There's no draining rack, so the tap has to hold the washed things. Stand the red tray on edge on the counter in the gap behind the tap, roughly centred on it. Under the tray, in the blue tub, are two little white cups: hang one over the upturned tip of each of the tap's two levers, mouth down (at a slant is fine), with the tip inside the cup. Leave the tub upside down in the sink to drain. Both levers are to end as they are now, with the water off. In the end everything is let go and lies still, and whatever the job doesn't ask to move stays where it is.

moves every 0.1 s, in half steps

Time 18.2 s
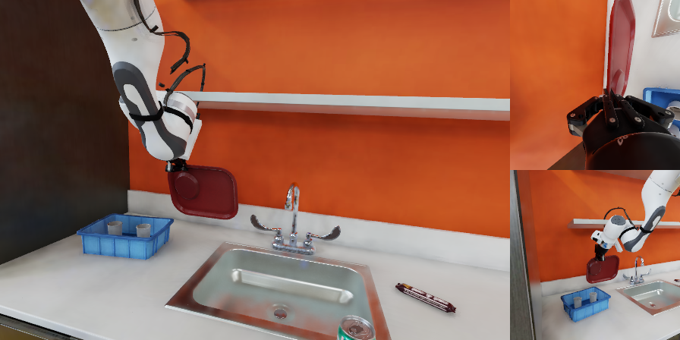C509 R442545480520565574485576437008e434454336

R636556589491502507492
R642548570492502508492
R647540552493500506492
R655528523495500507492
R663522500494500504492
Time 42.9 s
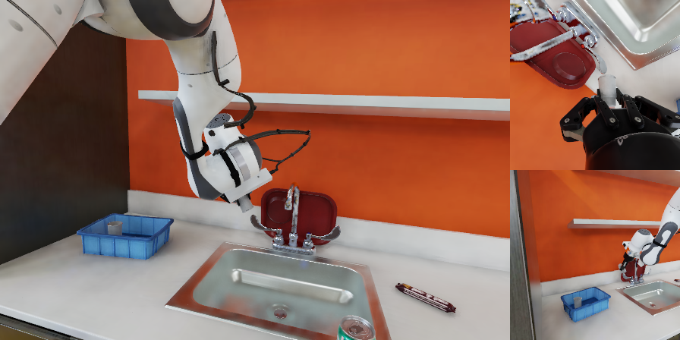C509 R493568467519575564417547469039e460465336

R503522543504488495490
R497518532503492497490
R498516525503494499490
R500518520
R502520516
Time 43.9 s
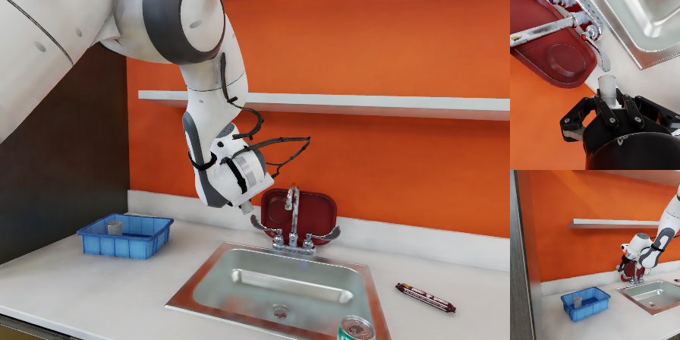C509 R493571472517573566420549466039e462470340

R500494496
R501496494
R501498492
R501498492
R501498494
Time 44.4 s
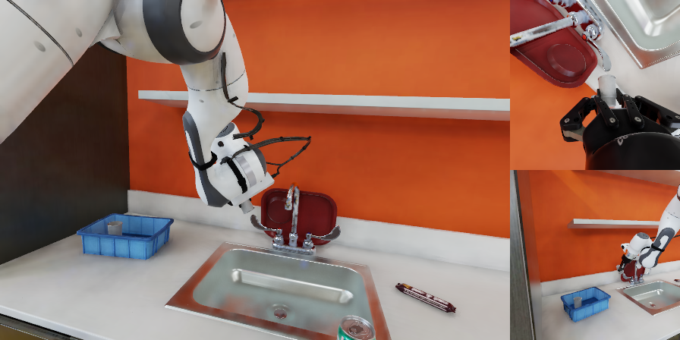C509 R493571473517573566419549467039e462470340

R499498493
R498498495
R498500495
R499500493
R499500493
R500500496
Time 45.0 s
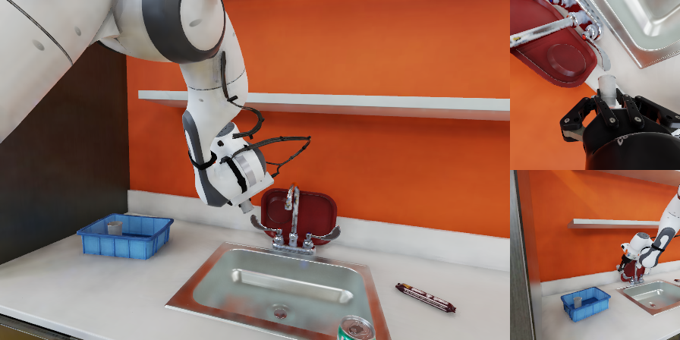C509 R493570472517573566419549467039e462470340

hold
hold
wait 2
R512518498
R520532498
R529546499
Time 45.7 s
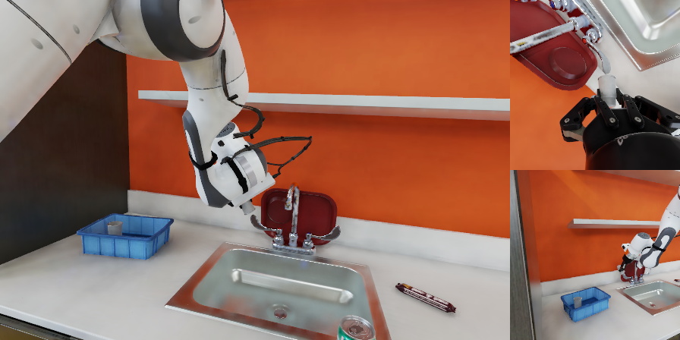C509 R495572470518574565419549467039e463470340

R529554504
R523556512
R522556520
R522554525
R526552526
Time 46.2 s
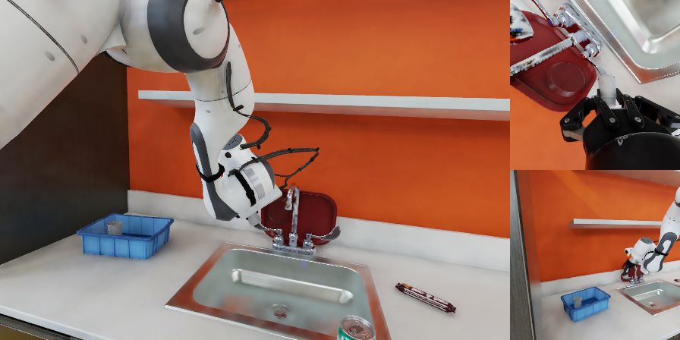C509 R500581467519575563419548467039e464473342

R517538527
R509524530504496500490
R501512529504496500490e511528516
R498506530504496500490
R500506526
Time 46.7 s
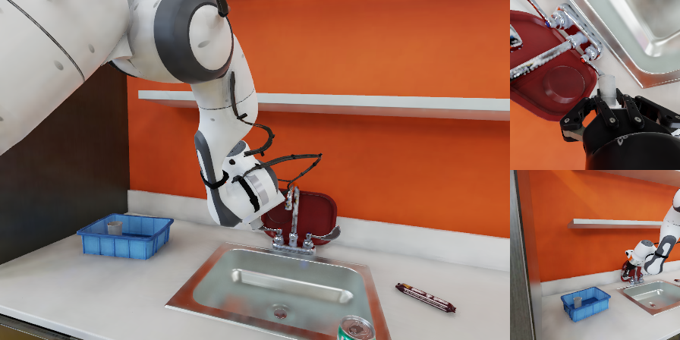C509 R502583468518575564419549466039e465476344

R501508522
R501510518
R502510512
R501506507
R498502504
